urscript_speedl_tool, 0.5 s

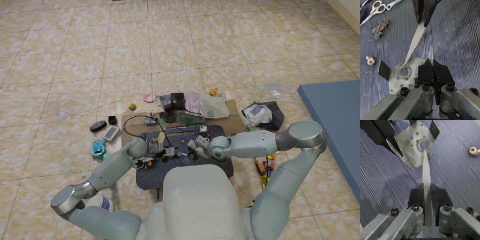R 20 1120 520, -49 84 26, 46 0 89, 9. L -41 1122 510, 63 75 18, 3 20 -98, 2. Camera 1217, -2 83 56, 100 3 0

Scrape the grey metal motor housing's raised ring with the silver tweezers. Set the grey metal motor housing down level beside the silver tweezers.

speedl(in_tool([0.000, 0.000, 0.002, 0.00, 0.00, 0.00]), a=5) # right
rq_move(255) # right
speedl(in_tool([0.000, 0.000, 0.000, 0.00, 0.00, 0.00]), a=5) # left
rq_move(255) # left
